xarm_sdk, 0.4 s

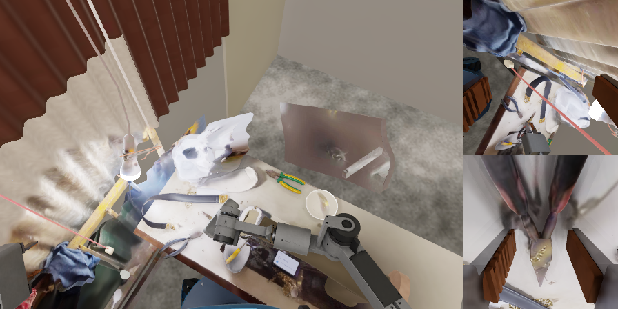R 388 42 19, 16 20 -97, -78 63 0, 34. L 219 493 362, 55 -3 -84, 84 6 55, 68. Camera 70 -23 1198, 45 0 -89, -4 -100 -2
right.set_servo_cartesian([388.5, 41.5, 19.4, -179.8, 14.9, -128.9])
right.set_gripper_position(423)
left.set_servo_cartesian([219.4, 492.9, 361.8, 146.9, 3.4, 92.1])
left.set_gripper_position(850)

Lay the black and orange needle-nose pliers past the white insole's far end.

right.set_servo_cartesian([389.2, 40.9, 16.3, -179.9, 14.8, -128.9])
right.set_gripper_position(341)
